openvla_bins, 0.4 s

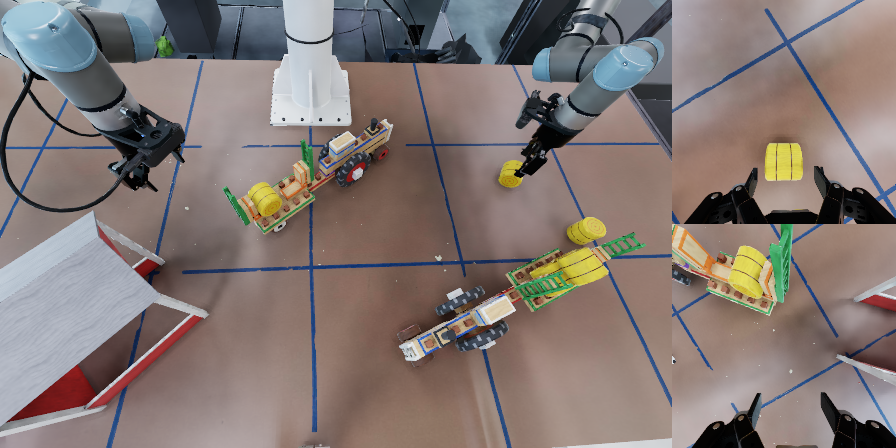R -372 -109 617, -5 42 91, -46 80 -39, 84. L 533 -170 804, -5 42 90, 49 -78 39, 84. Camera 700, 5 -42 -90

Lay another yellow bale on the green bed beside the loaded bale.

128 128 128 128 128 128 246 127 136 145 128 128 128 191
